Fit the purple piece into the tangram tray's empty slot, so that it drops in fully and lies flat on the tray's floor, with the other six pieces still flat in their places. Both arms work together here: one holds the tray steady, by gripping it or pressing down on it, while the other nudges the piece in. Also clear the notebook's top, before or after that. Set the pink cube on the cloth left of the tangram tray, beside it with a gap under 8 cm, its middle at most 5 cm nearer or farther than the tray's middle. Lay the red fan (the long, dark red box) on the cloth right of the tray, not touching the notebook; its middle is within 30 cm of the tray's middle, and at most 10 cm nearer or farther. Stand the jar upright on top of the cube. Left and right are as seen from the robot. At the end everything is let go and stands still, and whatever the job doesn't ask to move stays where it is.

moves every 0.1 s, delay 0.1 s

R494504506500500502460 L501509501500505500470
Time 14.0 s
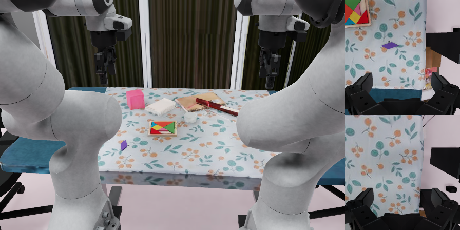C529 R571587460500600498493498400085e561502344 L448589472500600499491499400085e437503355

R487508511501501504460 L502518503500511500470
R471517525501501509460 L503542506500524500472
R456528536501502513460 L505564509499534500487
R444539548500502516460 L506585511498544501500
R437546555499503518460 L507597512498550502500
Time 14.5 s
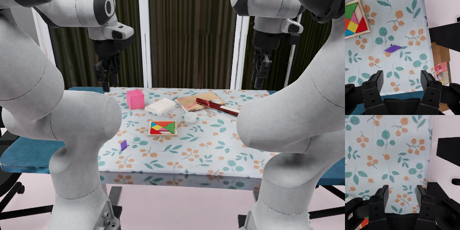C529 R563589466492600503492502400035e562500349 L449598475501600502468502405055e436501360

R434549560498503519472 L507602513498553502500
R434548563498503520486 L507603513497555502500
R435547565499502520500 L506598513497552503500
R436546565500502520500 L505593514497550503500
R438546565500502519500 L503575512498539504500
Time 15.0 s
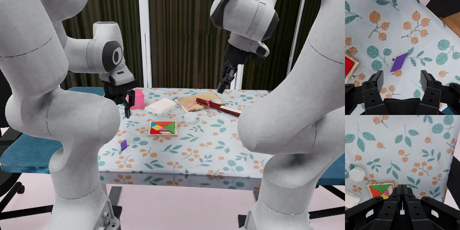C529 R538604486467594506487502401001e564495375 L452632479502600502416503446055e436495388

R438547566501502519500 L503558510498530503500
R438547566501502519499 L503535509498517501500
R438548567502502518499 L502517508499509500500
R442556562502502516499 L502506506499504500500
R446563557502501515499 L502501504
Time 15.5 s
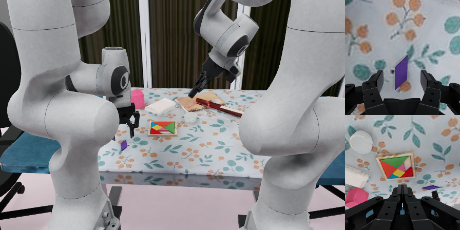C529 R515618507444582510483501401001e559500405 L453649481499600500403499475055e443497412

R460573543501501511499 L502501502
R473578533501501507499 L501502500
R487568522500501504499 L501502499
R494554515 L501502499
R497531512 L501502499
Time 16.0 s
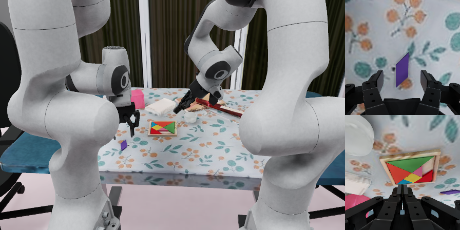C529 R503645518435576510483498402001e553514429 L453649482499600501403499475055e443498412

R498513510 L501502499
R497503509 L501502499
R497500507 L501502499
R497501505 L501502499
R498503503 L501502499
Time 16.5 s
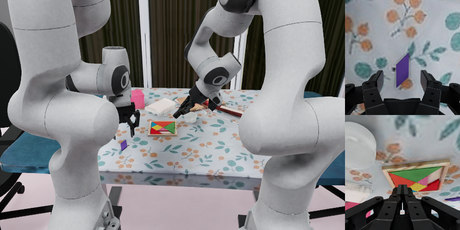C529 R503647520435575511483499402001e553518434 L453649482499600501403499476055e444498412

R499503502 L500502500
R499504502
R500504502
R500504502
R500504502
R499504502
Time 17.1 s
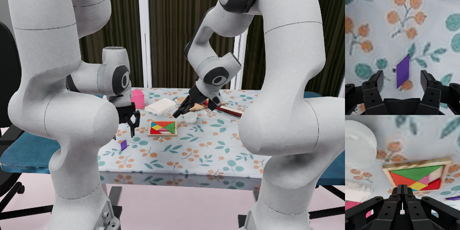C529 R502647520435575511482499402001e553518434 L453649482499600500403499476055e444498412

R499504501
R499504501
R500504501
R500502501
R500502502
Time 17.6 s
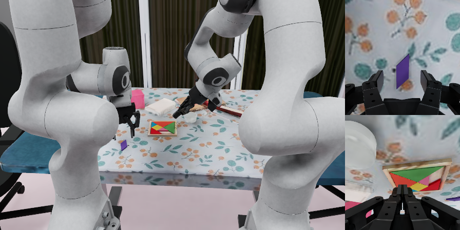C529 R502648520434575512482499402001e553518434 L453650482499600500403499476055e444498413

R500501502
R499501502
R499501502
R499501501
R500501501
R500502501
R500502501
R500502501
L500505500
L500511501
L500516501
L500518502
L501518502
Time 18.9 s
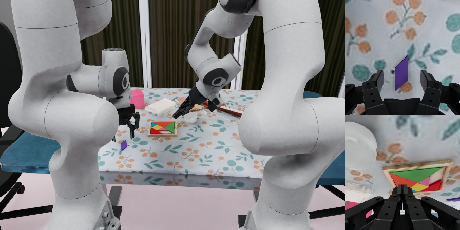C529 R502648520434574512482499402001e553518434 L453652482500600499403500475055e445499415

L502516503
L503514502
L503512502
L503511501
L502509502
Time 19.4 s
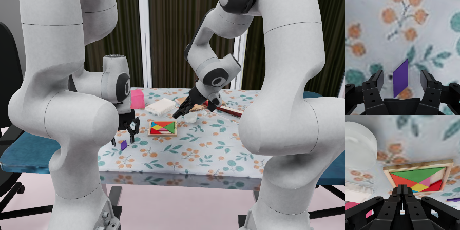C529 R502648520434574512482499402001e553518435 L453657481499600499403499476055e447500420

L501506502
L501504503
L501502503
L501501503
L501501503
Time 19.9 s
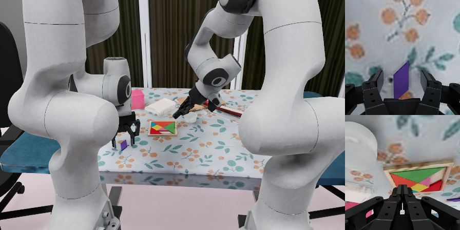C529 R502648520434574512482499402001e553518435 L453658481499600499403499476055e448501422

L501501503
L501501503
L500501502
hold
hold
hold
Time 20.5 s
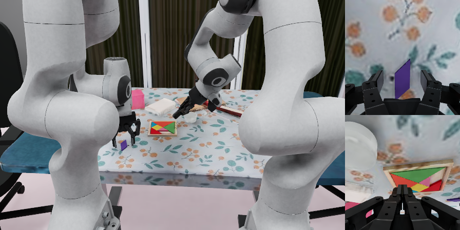C529 R502648520434574512482499402001e553518435 L453658482499600500403499476055e448501422

hold
hold
L500500500500500500460
L500500500500500500460
L500500500500500500460
L500500500500500500463
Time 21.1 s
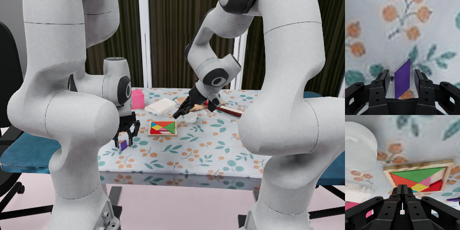C529 R502648520434574512482499402001e553518435 L453658482499600500403499476030e448501422

L500500500500500500478
L500500499500500500478
L500500499500500500478
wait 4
L500492500
L501483500
R500506501 L513471506499489498490
R500513502 L526460513497478496490
R500519502 L544461521495464493490
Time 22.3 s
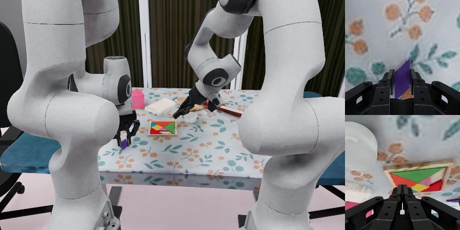C529 R502649520434574512482500402001e553519435 L455656483500600499405500468022e448501421

R500524502 L558468527494455491490
R500523502 L567478529493450490490
R499520503 L569487530492448490490
R499513504 L568494531490447491490
R499507504 L566499533489447491490
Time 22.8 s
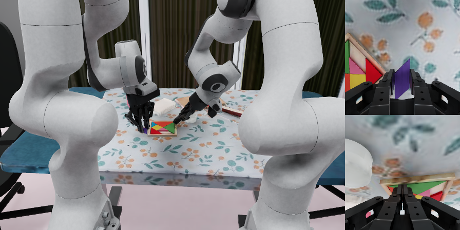C529 R503655520434575512482499402001e553522438 L474647494514599497437507423022e450500419

R499505504 L562501534489449491490
R499505503 L560502534490451492490
R499505503 L544511525492464494490
R499505503 L529519516495476497490
R499505503 L514521508497487499490
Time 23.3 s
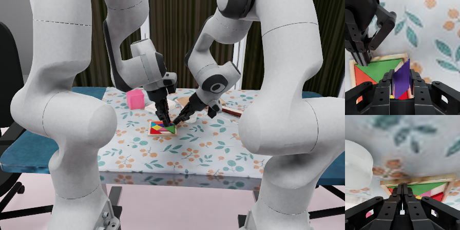C529 R503655520434574512482499402001e553522438 L495648504527596499490502400022e457505427

R499505502 L505518504498493500490
R500505502 L503513503499496500490
R500505501 L503508503500497500490
R501505500 L503502504
R501505500 L503500503
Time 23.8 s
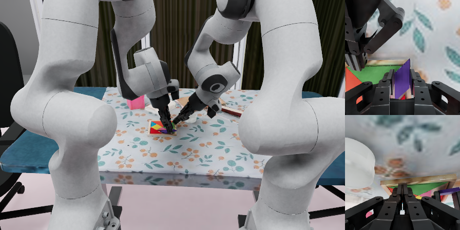C529 R502655521434574512482500402001e553522438 L497655505527596499499500400022e460509432

R501505500 L502500502
R501505500 L502500502
R501504500 L502500502
R501504500 L502500502
R501504500 L502500502
R501504500 L502500502
R501504500 L502500502
R501504499 L502500501
R501504499
R501504499
R501504499
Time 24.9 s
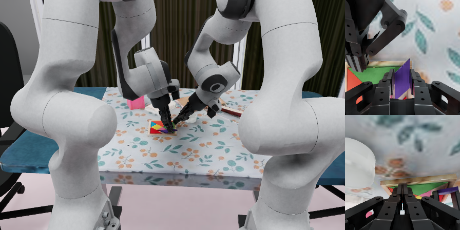C529 R502655521434574512482500402001e553522438 L497655505527596499499500400022e461509433

R501504499
R501504499 L498500500
R501504499 L496500501
R501504499 L494500502
R501504499 L492500502
R501504499 L490500503
R501504499 L488500503
R501504499 L486500503
R501504499 L486500503
R501504499 L486500503
R501504499 L486500503500500500490
R501504499 L488500502
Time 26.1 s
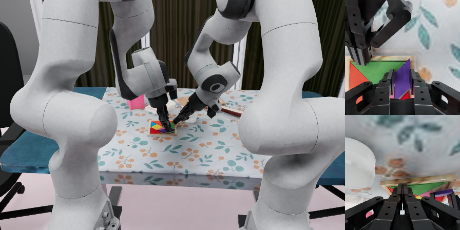C529 R502655521434574512482500402001e553522438 L495655506527596500501500400022e460509433

R501504499 L490500501
R501504499 L491500500
R501504499 L492500500
R501504499 L493500499
R501504499 L494500499
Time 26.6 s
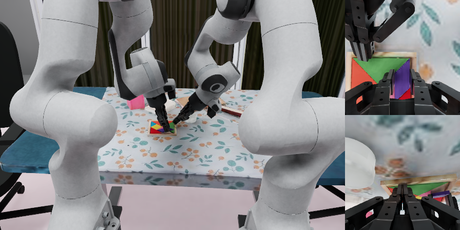C529 R502655521434574512482500402001e553523438 L493655507527596500501500400022e459509433

R501504499 L495500499
R501504499 L495500499
R501504499 L495500499
R501504499 L495500499
R501504499 L495500498
R501504499 L496500498
R501505499 L497500498
R501504499 L497500498
